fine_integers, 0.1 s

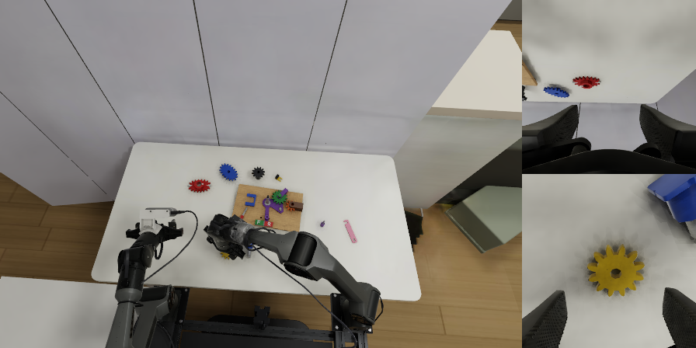R 183 124 60, 1 1 -100, -56 -83 -1, 69. L 220 325 186, 68 5 -73, -6 100 1, 69. Camera -95 6 1091, 49 0 -87, 3 -100 1
18261,12430,6031,-29982,9091,-86,6884,22040,32460,18550,-654,23934,423,6895

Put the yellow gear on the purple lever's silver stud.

18194,12345,5731,-29996,9180,-70,6901,22041,32460,18549,-665,23944,420,6936
